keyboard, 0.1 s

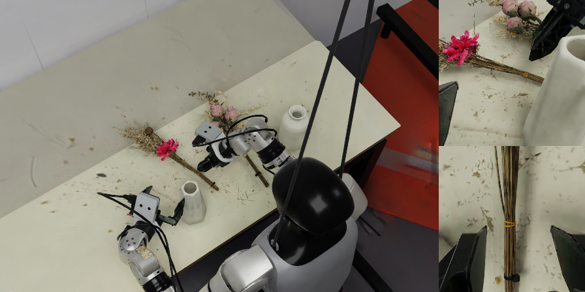R -37 1282 714, -55 83 8, 52 27 81, 41. L -127 1205 583, 39 22 90, 92 -4 -39, 82. Camera 1341, 0 86 51, 100 0 0

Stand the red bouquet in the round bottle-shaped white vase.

R> a3 s1 k1 x1
